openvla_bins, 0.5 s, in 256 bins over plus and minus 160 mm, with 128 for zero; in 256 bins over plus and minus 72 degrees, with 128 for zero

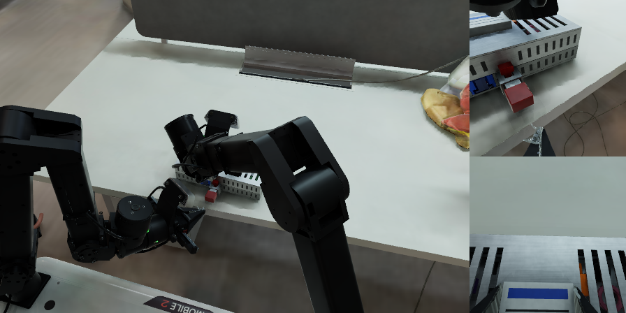R -23 -5 900, 27 -10 96, 94 23 -24, 54. L -76 124 836, 73 -20 65, 64 54 -55, 0. Camera 690, 0 -71 -70

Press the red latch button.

129 126 126 128 128 128 38 131 119 136 128 127 127 1
